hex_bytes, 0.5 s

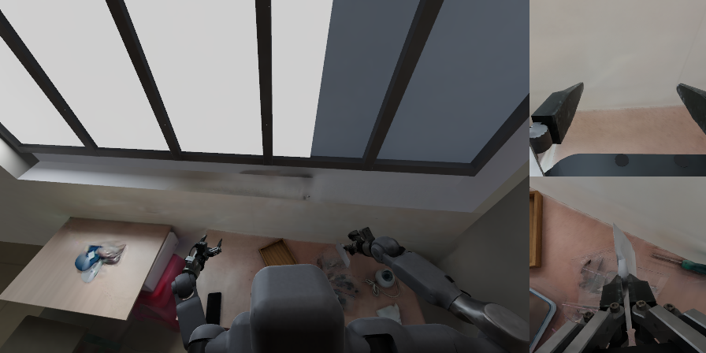R 383 1088 546, -23 86 45, 90 0 44, 8. L -314 1076 610, 23 27 93, 97 0 -24, 88. Camera 1299, -2 71 71, 100 3 0

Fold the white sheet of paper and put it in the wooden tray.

87E6F584C7FA83C81CFFF800800800800800800000
